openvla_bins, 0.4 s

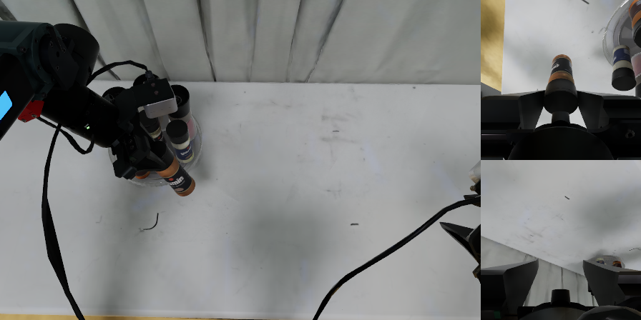R 295 73 487, -37 -6 93, -76 59 -27, 55. L -129 -5 561, 54 42 73, -37 -67 65, 40. Camera 719, -1 -44 -90

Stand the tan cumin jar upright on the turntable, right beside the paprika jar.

130 129 127 126 129 129 169 113 121 155 145 112 153 57
